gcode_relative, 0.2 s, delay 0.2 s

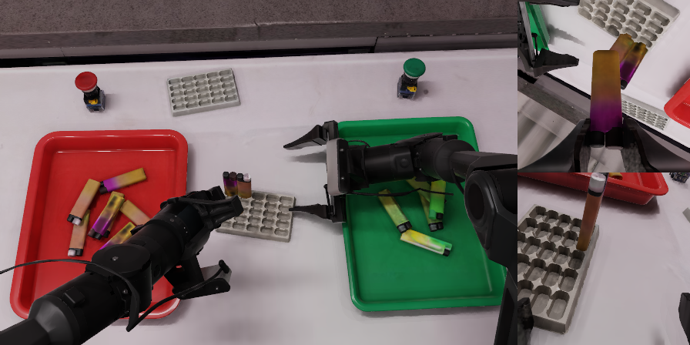R 386 -80 33, 12 88 -46, 97 0 24, 100. L 302 50 159, 66 -38 -64, 1 86 -51, 22. Camera -2 0 871, 43 -2 -90, -6 -100 0

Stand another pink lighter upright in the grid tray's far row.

T1 G91 G1 X0.0 Y0.0 Z0.0 A0.0 B0.0 C0.0 S99.7
T2 G91 G1 X4.3 Y-19.3 Z-0.8 A7.6 B-0.5 C-2.6 S11.4
